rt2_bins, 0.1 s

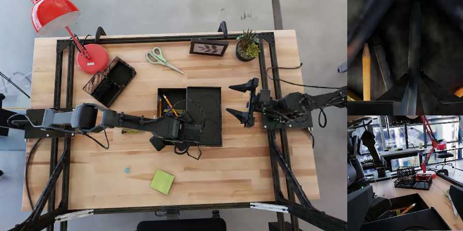R 32 -223 203, 24 97 4, 96 -24 -11, 80. L -52 -17 26, 11 -6 -99, -59 80 -12, 9. Camera -155 -13 970, 17 -1 -98, -4 -100 0

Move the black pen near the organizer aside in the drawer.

0 128 128 128 128 128 128 0 128 128 128 128 128 128 176
